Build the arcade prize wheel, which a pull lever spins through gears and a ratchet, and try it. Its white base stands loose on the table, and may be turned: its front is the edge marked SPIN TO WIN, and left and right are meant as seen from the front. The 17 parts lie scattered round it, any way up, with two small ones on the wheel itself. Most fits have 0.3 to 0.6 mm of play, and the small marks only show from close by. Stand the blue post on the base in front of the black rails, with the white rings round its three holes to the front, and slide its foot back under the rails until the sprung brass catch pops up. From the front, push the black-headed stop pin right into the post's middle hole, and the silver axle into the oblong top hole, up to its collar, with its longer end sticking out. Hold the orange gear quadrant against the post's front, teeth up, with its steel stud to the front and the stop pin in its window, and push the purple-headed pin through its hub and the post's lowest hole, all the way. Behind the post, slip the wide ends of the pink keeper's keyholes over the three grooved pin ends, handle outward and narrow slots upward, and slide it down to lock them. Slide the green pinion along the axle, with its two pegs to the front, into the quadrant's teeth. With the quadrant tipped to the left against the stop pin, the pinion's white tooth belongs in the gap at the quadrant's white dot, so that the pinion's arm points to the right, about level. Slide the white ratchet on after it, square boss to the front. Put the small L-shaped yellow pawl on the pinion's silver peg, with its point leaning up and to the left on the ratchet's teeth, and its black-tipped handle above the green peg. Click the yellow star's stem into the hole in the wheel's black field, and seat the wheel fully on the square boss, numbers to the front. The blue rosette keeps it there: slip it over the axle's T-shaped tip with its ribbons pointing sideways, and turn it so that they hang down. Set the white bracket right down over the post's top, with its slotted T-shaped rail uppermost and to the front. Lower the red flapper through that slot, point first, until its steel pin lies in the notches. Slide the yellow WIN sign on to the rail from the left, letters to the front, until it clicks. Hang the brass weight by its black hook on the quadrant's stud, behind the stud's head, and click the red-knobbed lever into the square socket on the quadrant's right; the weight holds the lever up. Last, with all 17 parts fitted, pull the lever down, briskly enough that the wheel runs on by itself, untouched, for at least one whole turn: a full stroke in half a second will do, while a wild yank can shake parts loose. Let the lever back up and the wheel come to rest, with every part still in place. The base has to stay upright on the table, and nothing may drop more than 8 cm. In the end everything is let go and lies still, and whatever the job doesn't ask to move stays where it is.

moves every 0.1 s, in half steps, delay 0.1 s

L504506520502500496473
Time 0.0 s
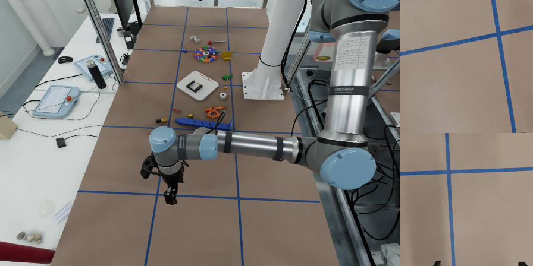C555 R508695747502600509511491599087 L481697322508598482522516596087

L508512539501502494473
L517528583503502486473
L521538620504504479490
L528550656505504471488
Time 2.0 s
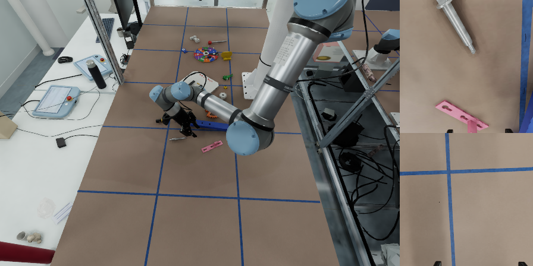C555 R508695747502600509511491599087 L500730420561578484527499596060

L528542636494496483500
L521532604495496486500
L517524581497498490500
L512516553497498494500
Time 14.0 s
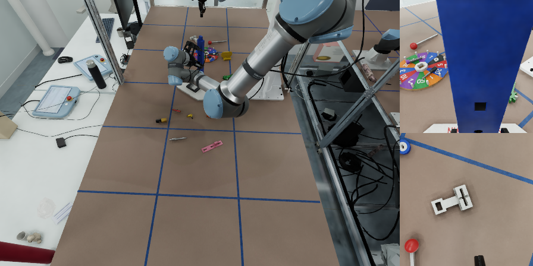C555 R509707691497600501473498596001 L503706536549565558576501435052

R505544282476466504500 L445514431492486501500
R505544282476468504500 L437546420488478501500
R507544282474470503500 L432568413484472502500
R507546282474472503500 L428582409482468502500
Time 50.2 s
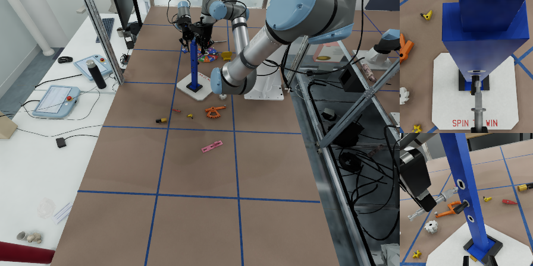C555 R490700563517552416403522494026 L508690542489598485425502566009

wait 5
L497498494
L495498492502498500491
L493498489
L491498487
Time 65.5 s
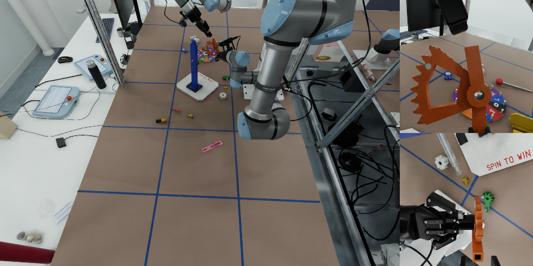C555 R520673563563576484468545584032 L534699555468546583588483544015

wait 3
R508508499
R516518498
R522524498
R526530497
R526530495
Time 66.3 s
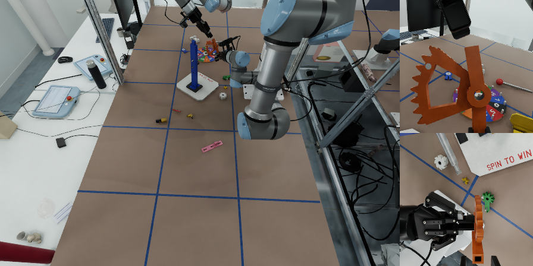C555 R521674562563576484468545584032 L534699555468546583588483544015

R526530495
R525528493
R523528494
R521524494
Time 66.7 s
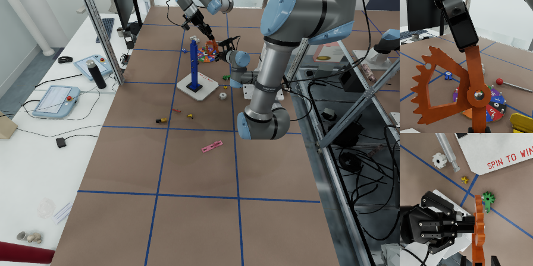C555 R524678562563576484468545584032 L534699555468546583588483544015

R518520496
R516518496
R514514497
R510510497
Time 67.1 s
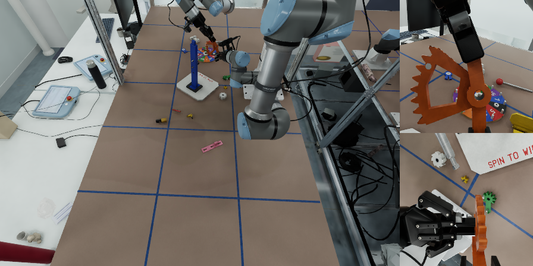C555 R526680561563576484468545584032 L534699555468546583588483544015

R506508499
R504504500498500500468
R502502500498500500468
R502502500500500500468
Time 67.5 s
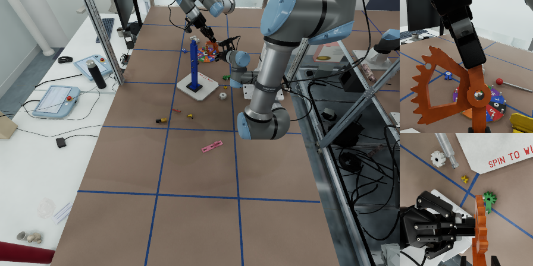C555 R527681561563576484468545583032 L534699555468546583588483544015

hold
R500500500500500500478
R500500500500500500485
R500500500500500500485
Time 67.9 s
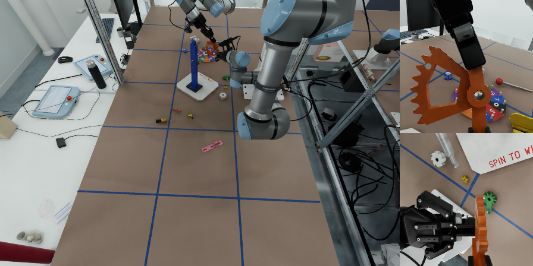C555 R527681561563576483468545583016 L534699555468546583588482544015

R500500500500500500485 L500498500500500500514
L500498498500500500513
L500498498500500500513
L500498500500500500513
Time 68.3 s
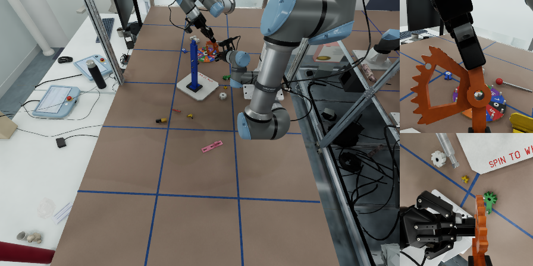C555 R527681561563576483468545583016 L534699555468546583588482544018

L500500500500500500506
hold
L505496487
L509488475
L516480460
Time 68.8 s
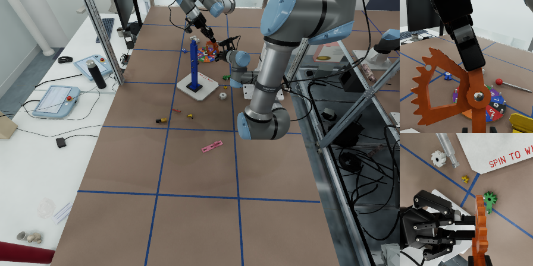C555 R527681561563576483468545583016 L534698555468546583588482544028

L521474450
L524472443
L526470439
R498510504486494501490 L523474447
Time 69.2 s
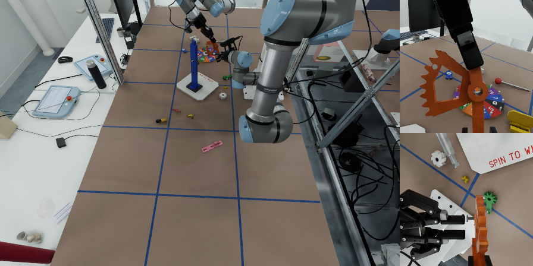C555 R527681561563576484468545583016 L536696549468546583588482544028

R499520506474486505490 L519478456
R497542512445472510490 L513484470
R496558519419460515490 L508490481
R492576521396444521490 L505494489
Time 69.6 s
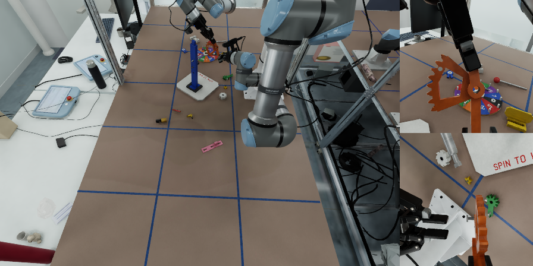C555 R527684562563575479463553577016 L538693544468546583588482544028

R491586525378434527490 L502498496
R478588516373420537490
R465586508372410548490
R444576488382404561490
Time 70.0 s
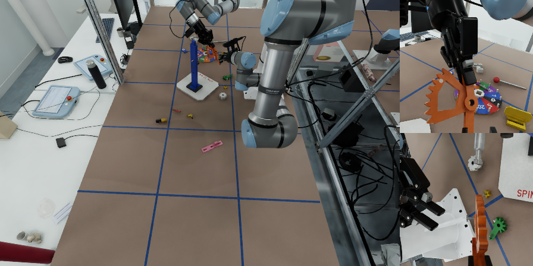C555 R525694563563568462441574533016 L539692543468546583588482544028

R427566472393400574490
R411552453408402580490
R399540438421404587490
R399530434435412585490
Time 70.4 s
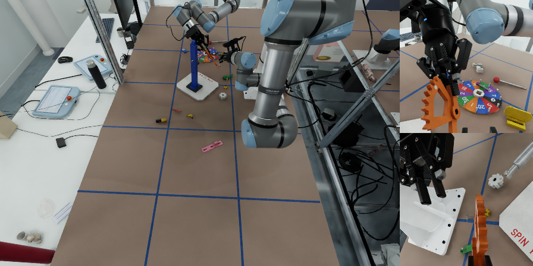C555 R518703561561566457421555473016 L539692543468546583588482544028

R401522434446420580490
R411516439457432569490
R422512444466444558490
R432508447476458541490
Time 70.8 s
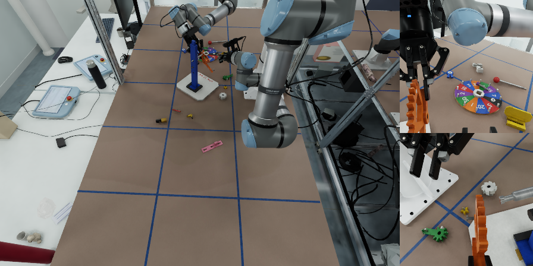C555 R506706553552575459425518437016 L539692543468546583588482544028

R440504448485472528490
R453502451492482517490
R461500456495490509490
R473500469496494504490
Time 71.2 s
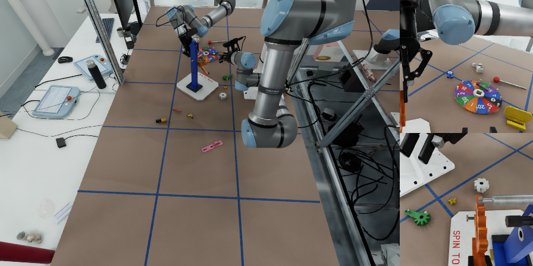C555 R499707548547579460433503426016 L539692543468546583588482544028

R484498478
R491498487
R495498492
R497498494
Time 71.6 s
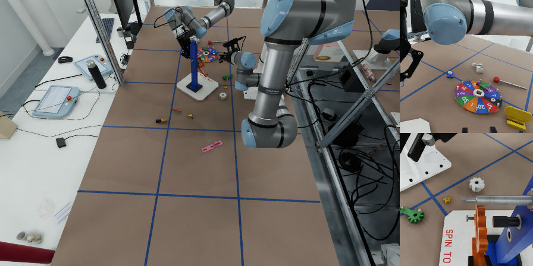C555 R496707545547579460434501425015 L539692543468546583588482544028

R498498496
R498498496
R500498498
hold
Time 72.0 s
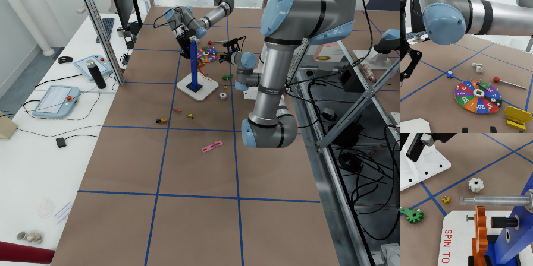C555 R496707544547579460434501425015 L539692543468546583588482544028

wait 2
R493498493
R488498485
R482498478
R477500474
R475500472
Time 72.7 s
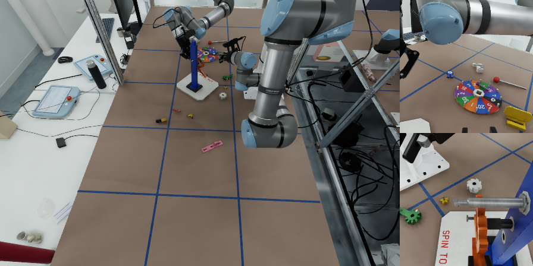C555 R495707543547579460434501425015 L539692543468546583588482544028

R473500471
R473500473
R473500473
R480500480
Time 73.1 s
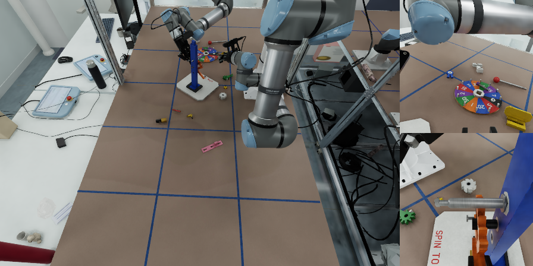C555 R492707539547579460434501425015 L539692543468546583588482544028

R487500487
R491504495
R494506499
R494510501
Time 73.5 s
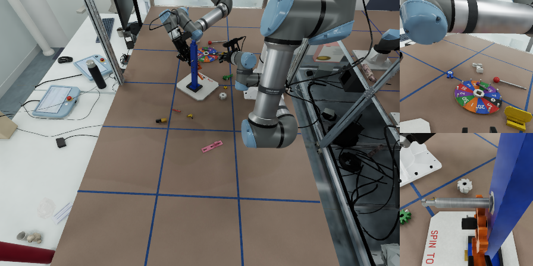C555 R490707537547579460434501425015 L539692543468546583588482544028

R494512503
R496510502
R496506502
R498504502
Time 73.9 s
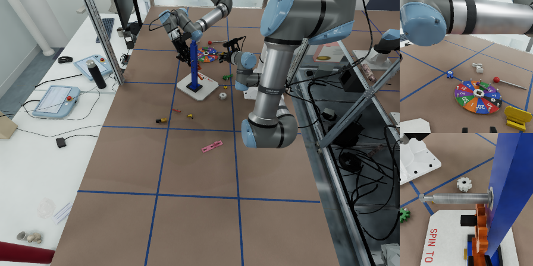C555 R490708537547579460434501425015 L539692543468546583588482544028

hold
hold
hold
R500500500502502500514
R500500500500500500512
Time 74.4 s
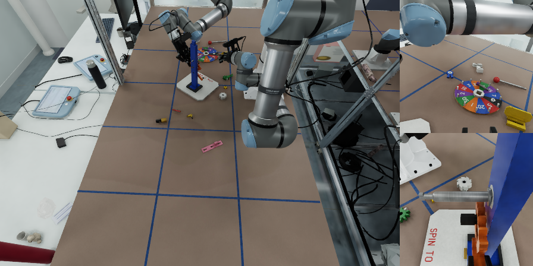C555 R490708537547579460434501425015 L539692543468546583588482544028

R500500500500500500512
R500500500500500500512
R500500500500500500510
hold
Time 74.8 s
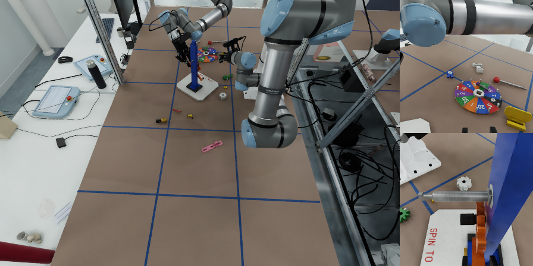C555 R490708537547579460434501425028 L539692543468546583588482544028

R494490505
R489482509
R481470514
R478460518
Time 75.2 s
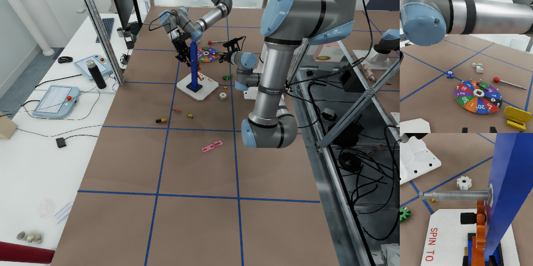C555 R489708538547579460434501425027 L539692543468546583588482544028

R476456519
R474454521
R478458518
R481464514
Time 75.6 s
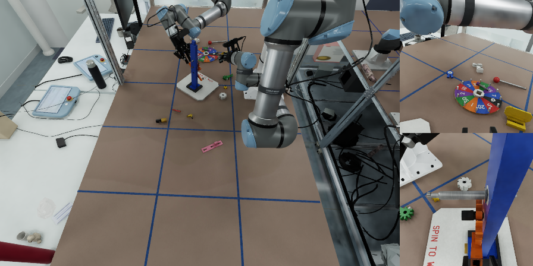C555 R486703540547579460434501425027 L539692543468546583588482544028

R487474509
R492484505
R496490502
R498494500
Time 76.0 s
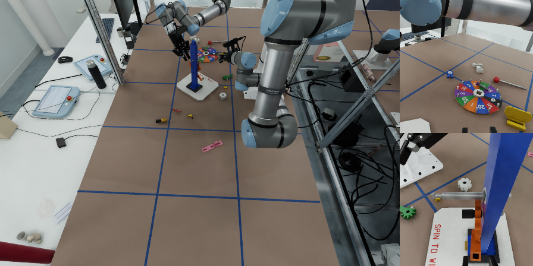C555 R485700542547579460434501425027 L539692543468546583588482544028

R498496500
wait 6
R504506516508508495500 L499492486
R507514531515516490500 L495482472
R513528567534536478500 L491468451
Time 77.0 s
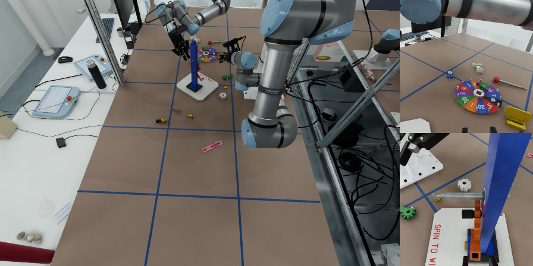C555 R484699542547579460434502425027 L539692542468546583588482544028

R516542599549552471500 L487456433
R522552628564568461500 L487452429498502500500
R526560648574580456500 L487452429
R527564662582586453500 L490460441
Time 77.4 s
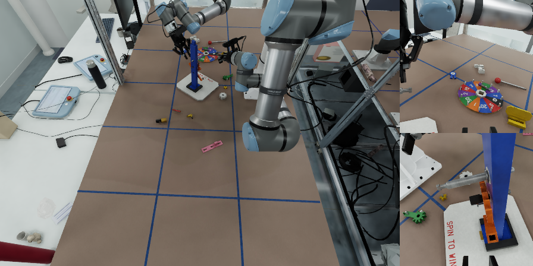C555 R486703552549580465422522441027 L537688536468546583588483544028

R530566668586590453500 L491468453
R530568672590590452500 L495478468
R532568674590590452500 L498488480
R532568674592590454500 L499494490
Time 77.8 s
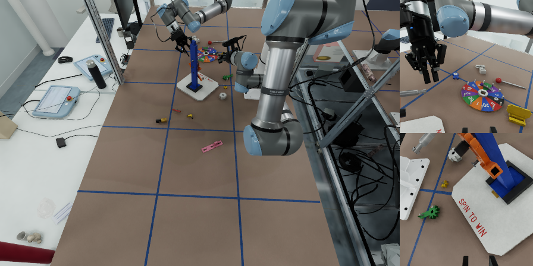C555 R489711571553581474415551484027 L536684530468546583588483543028

R532566674592590454500 L499496494
R532568674594590454500
R532566674596588456500
R532566674596586456500
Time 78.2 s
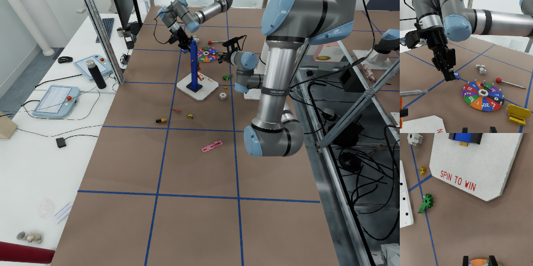C555 R493719591561578483431562536027 L536683529468546583588483543028

R534566673598586456500
R534566673598584456500
R534566671598582456500
R531562662592574458500
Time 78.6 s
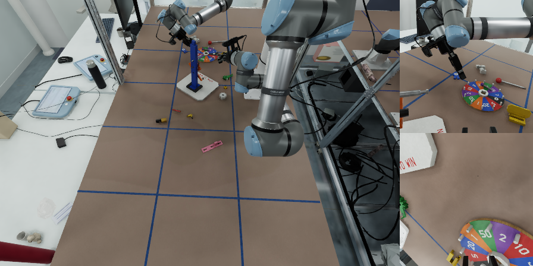C555 R496726611570571490462549579027 L536683529468547583588483543028

R530556652586568461500
R526548630575558466500
R522540610565550471500
R517530585552538478500
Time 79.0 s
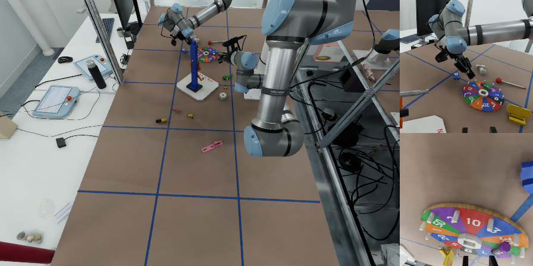C555 R500733629578562492495520598027 L536683529468547583588483543028

R513524565541528484500
R511516543527518489500
R507510525515510492500
R504504516508506495500
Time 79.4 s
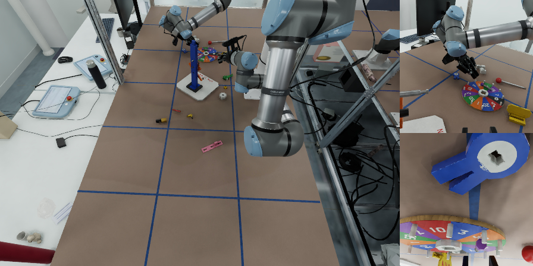C555 R501736638582557492508502600027 L536683529468547583588483543028

R503502508
R501502506
R500500504
hold
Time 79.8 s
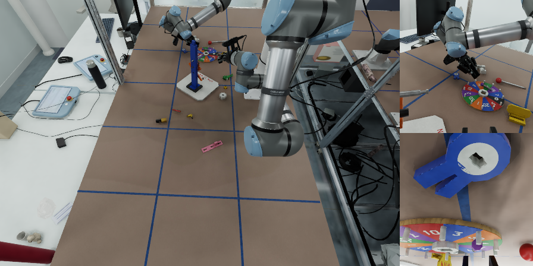C555 R502737639582556492510499599027 L536683529468547583588483543028

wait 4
R512508499502502500500
R524516497502506498500
R532522497502506498500
R540528494502506498500
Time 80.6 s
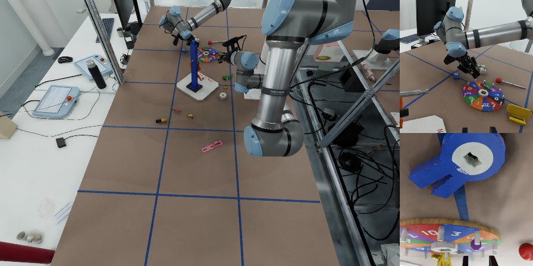C555 R502737639582556491511499599027 L536683529468547583588483543028

R542528494
R542528494
R538526494
R534522494
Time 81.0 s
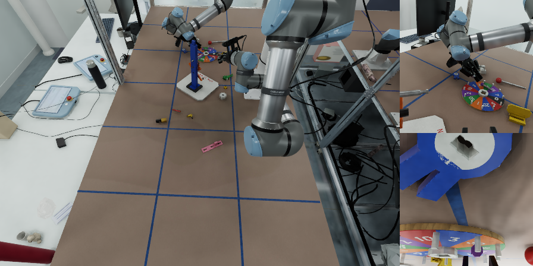C555 R507740639583555490513498599027 L536683529468547583588483543028

R528520495
R524516496
R518512496
R514510497
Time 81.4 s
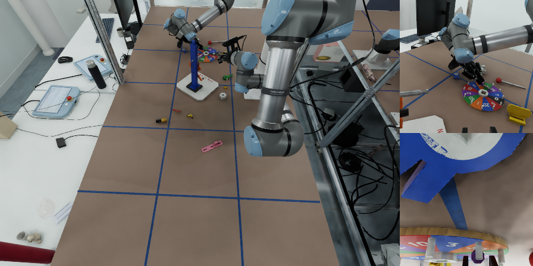C555 R510742638583555490514498599027 L536683529468547583588483543028

R510506497500500498473
R506504497500500498473
R506504497500500498473
R504504498
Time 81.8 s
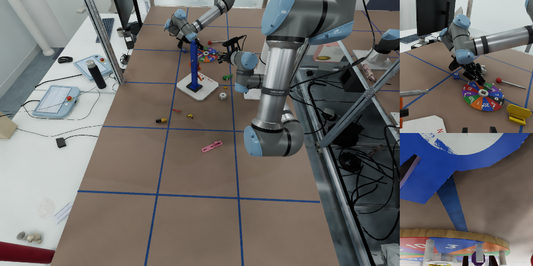C555 R511743638583555490514498599022 L536683529468547583588483543028

R502502498498500500483
R502502498498500500485
R502502498498500500485
R502502498500500500485
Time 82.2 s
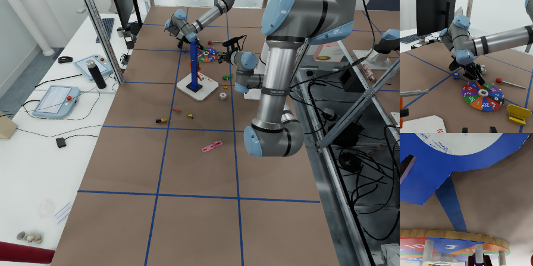C555 R511743638583555490513498599015 L536683529468547583588483543028

hold
R502496500
R500482500
R500476500
R498476502
R498482504
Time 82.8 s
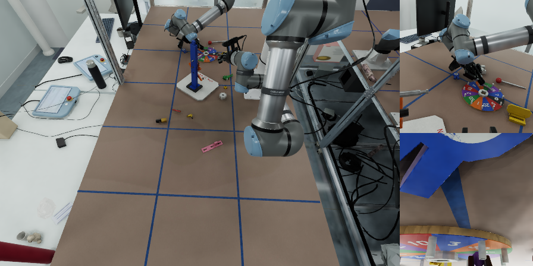C555 R511742638583555490513498599015 L536683529468547583588483543028

R497488506
R496494504
R496496504
R498496504
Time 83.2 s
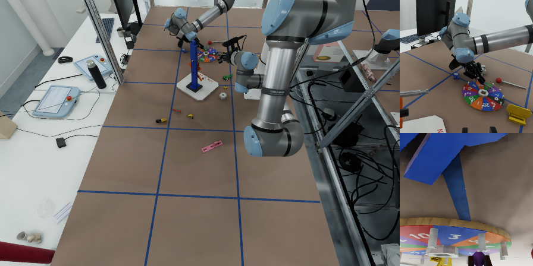C555 R511740638583555490513498599015 L536683529468547583588483543028

R498498504
R498498504
hold
hold
hold
